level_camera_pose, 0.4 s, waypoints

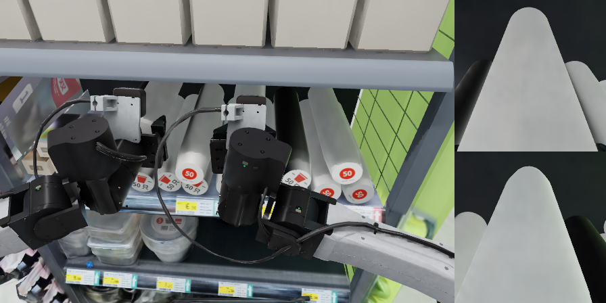R 33 298 461, 9 -3 100, 99 -3 -9, 50. L -148 296 478, 10 -3 99, 100 2 -10, 61. Camera 469, 0 61 79, 100 0 0
R508575365509497600599497491050 L463574369510497599600502490061

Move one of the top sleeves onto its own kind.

R509574365509496600600498491030 L463574369509497600600502491030
